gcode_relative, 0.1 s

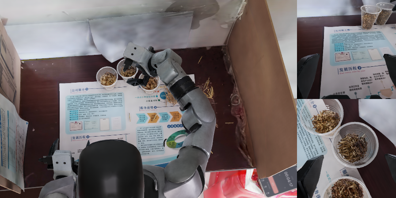R 378 -43 76, 24 53 -81, 90 -43 -2, 81. L 162 141 87, 94 -14 -31, -14 -99 0, 81. Camera -95 -55 1179, 32 -2 -95, -6 -100 0

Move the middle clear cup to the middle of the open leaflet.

T1 G91 G1 X1.5 Y1.9 Z-3.8
